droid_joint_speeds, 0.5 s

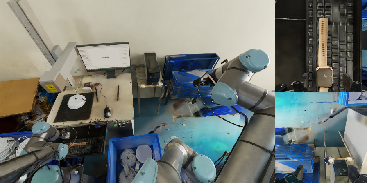R joints 44 -127 111 -94 -70 -42, 370 -448 431, 48 0 -88, 1 100 0, 87. L joints 81 -102 160 -149 -90 -101, 237 480 -6, 0 0 -100, -100 -3 0, 71. Camera -69 -67 928, 65 -2 -76, -5 -100 -2

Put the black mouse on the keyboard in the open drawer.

[0.00, 0.00, 0.00, 0.00, 0.00, 0.00, 0.00, 0.00, -0.26, -0.10, 0.35, 0.00, 0.00, 0.10]
